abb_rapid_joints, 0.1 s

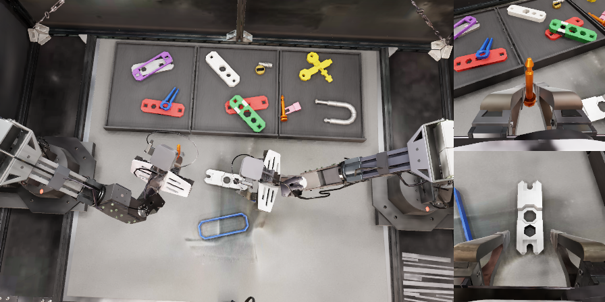R joints 4 12 40 -107 10 115, 3 -24 35, 9 66 -75, 99 -14 0, 51. L joints -23 6 43 64 64 -131, 54 143 88, 73 -28 -62, -38 -93 -2, 8. Camera -164 10 1061, 23 1 -97, 5 -100 0
T_ROB_R: MoveAbsJ [3.9,12.2,40.5,-106.7,10.0,115.2], vmax, fine, tool0;
T_ROB_R: g_MoveTo 50.8;
T_ROB_L: MoveAbsJ [-22.6,6.3,43.3,63.9,64.2,-130.7], vmax, fine, tool0;
T_ROB_L: g_MoveTo 8.1;

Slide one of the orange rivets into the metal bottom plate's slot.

T_ROB_R: MoveAbsJ [3.8,11.6,40.2,-106.2,10.2,114.7], vmax, fine, tool0;
T_ROB_R: g_MoveTo 51.7;
T_ROB_L: MoveAbsJ [-27.6,10.2,44.9,75.1,64.9,-139.4], vmax, fine, tool0;
T_ROB_L: g_MoveTo 0.0;
